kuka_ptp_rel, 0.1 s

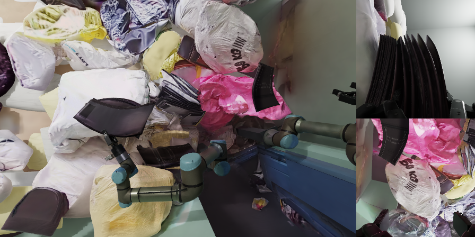R joints -42 -78 -43 -130 68 46, 369 -215 846, 47 -1 -88, 2 100 0, 88. L joints -13 -129 -64 -180 -27 284, 536 916 416, 97 22 -9, 10 -2 100, 55. Camera 532 554 1496, -7 -8 -99, -34 -94 10

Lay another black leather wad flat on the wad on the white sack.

L: GRIP(24.1)
